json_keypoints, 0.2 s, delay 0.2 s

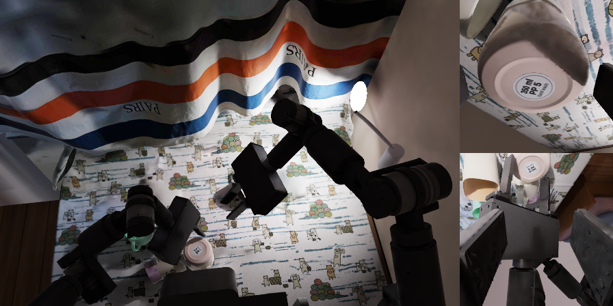R 339 -63 272, -29 63 -72, -96 -23 18, 41. L 297 49 104, -17 -30 -94, 87 -50 0, 86. Camera -46 -44 1233, 49 -3 -87, -11 -99 -2
{"right": {"points": [373.1, -139.4, 357.9, 367.6, -56.3, 266.3, 309.7, -70.4, 277.1]}, "left": {"points": [316.6, 84.3, 216.5, 342.5, 22.2, 103.9, 250.7, 74.9, 103.5]}}

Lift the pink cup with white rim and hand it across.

{"right": {"points": [373.1, -139.5, 357.7, 367.1, -56.5, 266.3, 310.1, -70.3, 276.9]}, "left": {"points": [312.6, 75.9, 192.7, 338.5, 13.8, 80.1, 246.6, 66.6, 79.7]}}
